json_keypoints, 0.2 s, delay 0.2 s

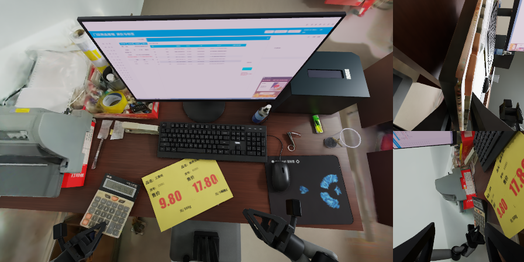R 180 -90 160, 56 82 -14, -20 -3 -98, 54. L 93 383 49, 72 -57 -38, 30 -24 92, 18. Camera 280 48 650, 27 4 -96, 4 -100 -3
{"right": {"points": [113.5, -188.8, 176.8, 187.7, -89.4, 196.6, 173.0, -91.6, 124.0]}, "left": {"points": [6.4, 451.7, 95.0, 98.9, 378.2, 66.6, 87.7, 387.5, 31.4]}}

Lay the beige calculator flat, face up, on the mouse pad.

{"right": {"points": [113.7, -188.8, 176.9, 188.0, -89.5, 196.6, 173.2, -91.6, 124.2]}, "left": {"points": [13.3, 439.2, 149.1, 102.9, 367.9, 111.9, 97.0, 372.9, 93.5]}}
